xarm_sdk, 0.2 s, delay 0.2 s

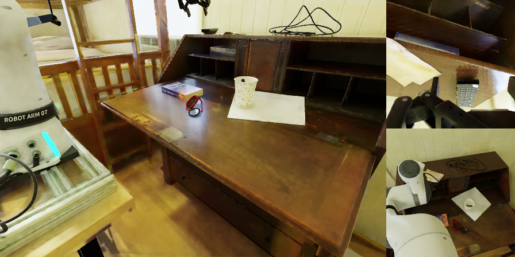R 769 95 332, 55 13 -83, -28 96 -4, 88. Camera -37 -623 299, 63 61 -49, 68 -73 -3
arm.set_servo_cartesian([769.2, 95.4, 332.2, -177.5, 34.2, -162.1])
arm.set_gripper_position(850)

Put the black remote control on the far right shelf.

arm.set_servo_cartesian([825.8, 118.7, 323.1, -178.8, 41.1, -160.8])
